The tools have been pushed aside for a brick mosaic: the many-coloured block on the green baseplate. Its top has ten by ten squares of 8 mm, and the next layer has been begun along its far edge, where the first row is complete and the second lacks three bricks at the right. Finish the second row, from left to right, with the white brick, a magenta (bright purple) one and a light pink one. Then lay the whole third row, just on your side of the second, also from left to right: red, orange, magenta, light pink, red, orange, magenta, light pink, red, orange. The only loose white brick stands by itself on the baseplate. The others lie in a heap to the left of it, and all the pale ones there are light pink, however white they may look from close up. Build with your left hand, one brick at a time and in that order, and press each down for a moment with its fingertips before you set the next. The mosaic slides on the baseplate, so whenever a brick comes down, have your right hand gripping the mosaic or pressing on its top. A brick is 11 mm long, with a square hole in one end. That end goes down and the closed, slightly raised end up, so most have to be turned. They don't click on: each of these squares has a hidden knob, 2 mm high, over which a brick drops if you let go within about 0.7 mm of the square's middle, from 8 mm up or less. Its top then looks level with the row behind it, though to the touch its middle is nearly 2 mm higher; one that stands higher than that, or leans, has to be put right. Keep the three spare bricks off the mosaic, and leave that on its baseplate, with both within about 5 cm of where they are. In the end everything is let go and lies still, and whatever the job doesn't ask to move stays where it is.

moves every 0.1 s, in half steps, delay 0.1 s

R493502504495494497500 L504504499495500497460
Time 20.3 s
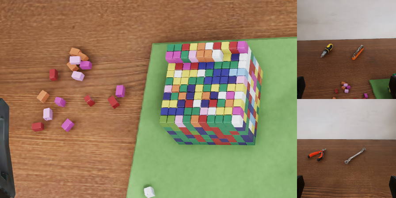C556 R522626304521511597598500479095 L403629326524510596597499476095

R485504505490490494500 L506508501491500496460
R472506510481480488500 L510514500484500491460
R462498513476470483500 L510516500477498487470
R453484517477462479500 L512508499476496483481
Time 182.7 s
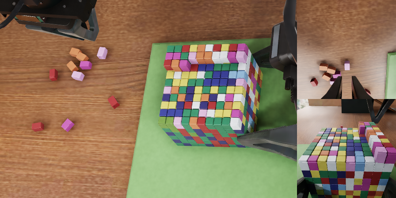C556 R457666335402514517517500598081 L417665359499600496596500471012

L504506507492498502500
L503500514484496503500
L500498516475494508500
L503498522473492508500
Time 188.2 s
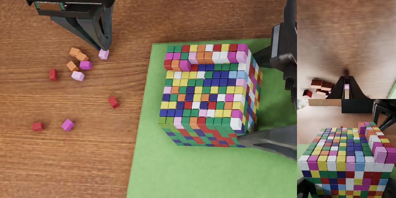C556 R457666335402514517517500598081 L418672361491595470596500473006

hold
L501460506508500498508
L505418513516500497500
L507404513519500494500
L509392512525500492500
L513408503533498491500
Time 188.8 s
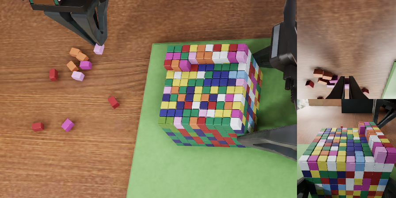C556 R457666335402514517517500598081 L418667361492596473596500473006

L514432489537496490500
L514450479537496490500
L513456475537492490500
L511458477539490491500
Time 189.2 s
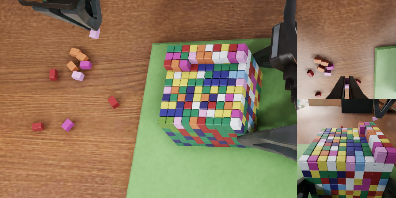C556 R457666335402514517517500598081 L421659359498600492596499471006

L511458477539490491500
L511454477541490491500
L512450479543490490500
L514448479544488488500
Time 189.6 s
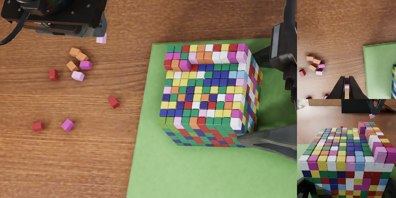C556 R457666335402514517517500598081 L424656355504599514596500472006

L514450479544488488500
L513458477544488488500
L513464477545486490500
L514468472545486490500
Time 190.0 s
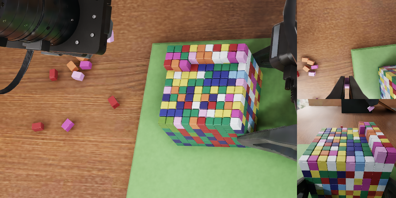C556 R457666335402514517517500598081 L428652352512591539596500473006

L512472473545486490500
L510474473544486488500
L510476473543484488500
L510480473543484490500
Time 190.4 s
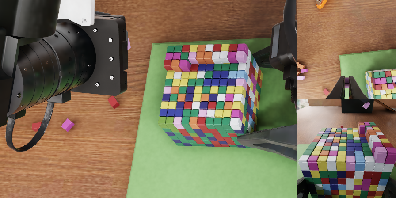C556 R457666335402514517517500598081 L433650346517577561596500473006

L511482475545484490500
L508484474545482490500
L508486474545482490500
L511488475545482490500
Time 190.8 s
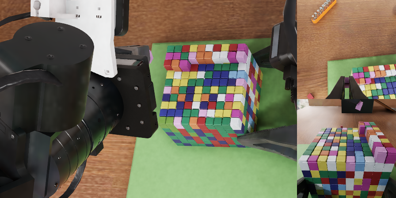C556 R457666335402514517517500598081 L440649341522558578597499474006

L507494478541480493500
L495506485527482500500
L490510492517482504500
L498504498515486501500
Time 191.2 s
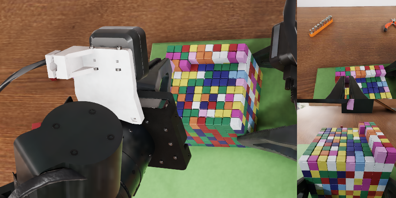C556 R457666335402514517517500598081 L444648337521538590597498478006

L506506499513490501500
L504508499509492502500
L500506500507492503500
L502504502505494503500
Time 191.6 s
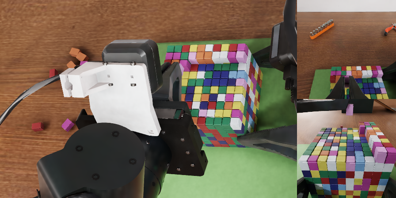C556 R457666335402514517517500598081 L447650336519533592598498480006

L505504505504494501500
L510502506
L512496506
L510490508
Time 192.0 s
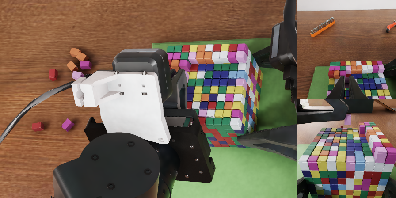C556 R457666335402514517517500598081 L447653335518533593598501481006

L510482510505496495500
L510482510505496495500
L510482510505496495500
L510482510505498495500
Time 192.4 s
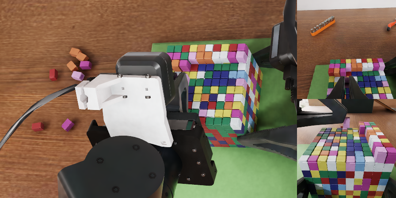C556 R457666335402514517517500598081 L447653335517533593598501481006

L508484508
L503492505
L503494503
L500498502
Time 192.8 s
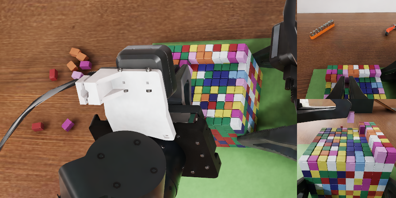C556 R457666335402514517517500598081 L448651336517531593598500482006

hold
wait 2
L497506505
L497510507
L497514507498498500500
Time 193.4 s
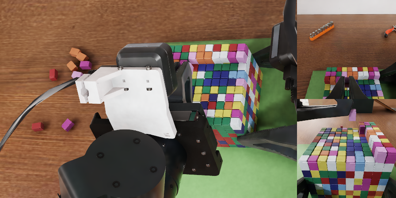C556 R457666335402514517517500598081 L449651336518530594598499482006

L495516507
L498512511
L498508511
L498506511
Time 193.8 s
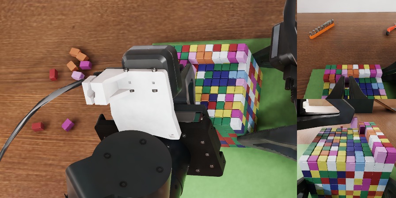C556 R457666335402514517517500598081 L448653337517531594598500483006

L498504509
L499504506
L501504504
L501504504
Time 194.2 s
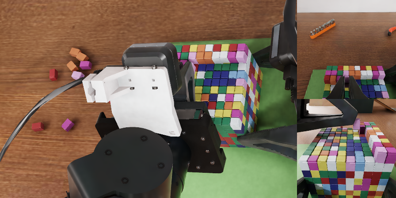C556 R457666335402514517517500598081 L448653338516531594599500483006

L501504504
L501504504
hold
hold
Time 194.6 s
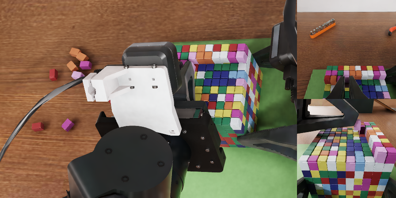C556 R457666335402514517517500598081 L448654338516531594599500483006

hold
hold
hold
hold
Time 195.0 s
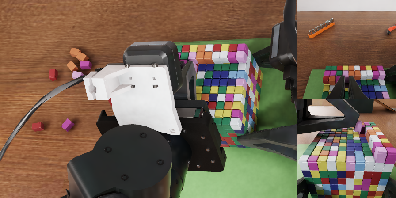C556 R457666335402514517517500598081 L448654338517531593598499483006

L498500502
L499502504
L499502506
L499504506
L499502506
L499502506
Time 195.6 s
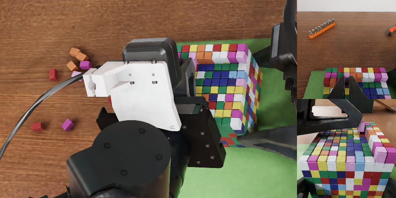C556 R457666335402514517517500598081 L448654340516531594599499483006

L501502504
L501502504
hold
hold
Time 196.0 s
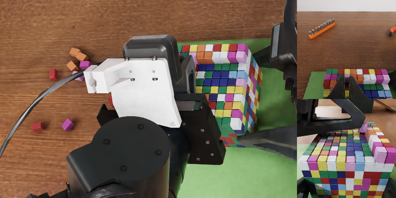C556 R457666335402514517517500598081 L448655340517531594599499483006

hold
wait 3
L500500500500500500526
L500500500500500500526
L500500500500500500513
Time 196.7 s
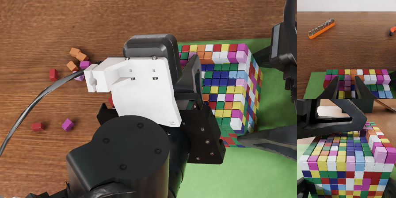C556 R457666335402514517517500598081 L448655340517531593598499483031

hold
hold
hold
L500496498500500500469
L500494498500500500469
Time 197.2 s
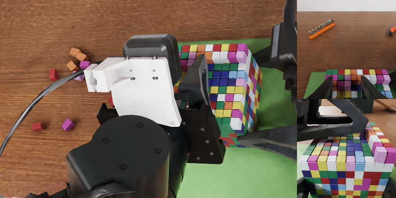C556 R457666335402514517517500598081 L448655340517531593598499483010

L500494502500500500491
L503494505
L504494509
L504498507
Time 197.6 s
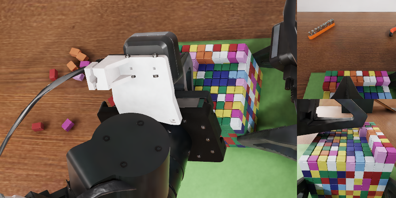C556 R457666335402514517517500598081 L449654341517531594598499483000

L503506503
L500512500
L498516498497500505500
L495516497495502505500
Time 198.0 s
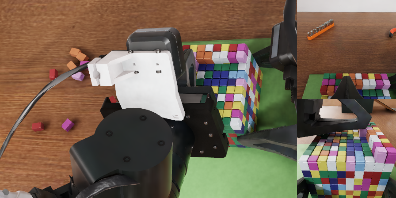C556 R457666335402514517517500598081 L449655342517531593598499483000

L495512497497500505500
L497512495
L497512495
L495512495497500505500
L495512495497500505500
L495512495
L497512495
L495512495
L495510497
L497510497
L502466498503500495500
L508422498511502485500
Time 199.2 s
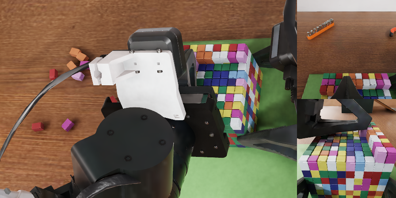C556 R457666335402514517517500598081 L449655342516532593598500483000

L505408497511500483500
L503404497509500484500
L492434502498496490500
L489450507492492490500
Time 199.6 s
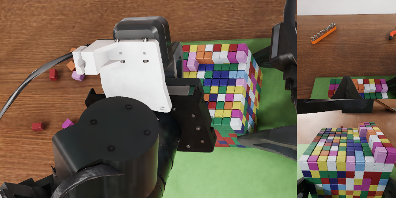C556 R457666335402514517517500598081 L447649341516534593598502483000

L486458511483486487500
L481462517474480485500
L480460521470476478500
L485460524472474474500
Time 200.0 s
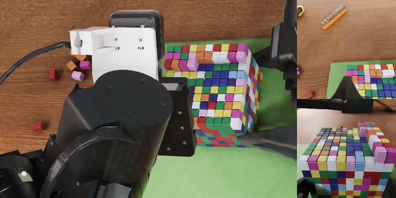C556 R457666335402514517517500598081 L441651339504552585598513488000

L486460521471474470500
L486460521471472470500
L489460523470472468500
L491462525468472468500
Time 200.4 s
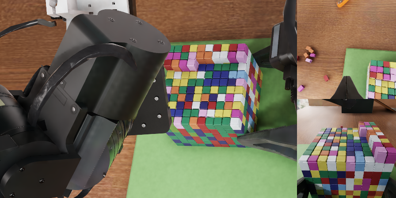C556 R457666335402514517517500598081 L433651340491573568599512501000

L493472522469472470500
L494484520467474471500
L496494517465474473500
L496496517465474473500
